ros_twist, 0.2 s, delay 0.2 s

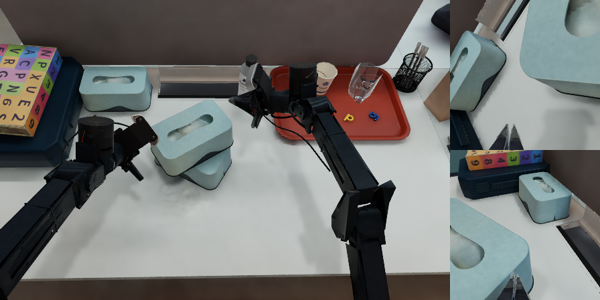R 590 -40 187, 27 92 -28, 96 -29 -3, 0. L 476 209 177, 77 -14 -62, -58 -56 -59, 0. Camera 16 4 851, 54 -2 -84, -1 -100 2

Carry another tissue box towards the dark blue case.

right_twist: {linear: {x: 0.000, y: 0.000, z: 0.000}, angular: {x: 0.00, y: 0.00, z: 0.00}}
right_gripper: {position: 0.000}
left_twist: {linear: {x: -0.010, y: -0.023, z: 0.011}, angular: {x: 0.07, y: 0.01, z: -0.12}}
left_gripper: {position: 0.000}
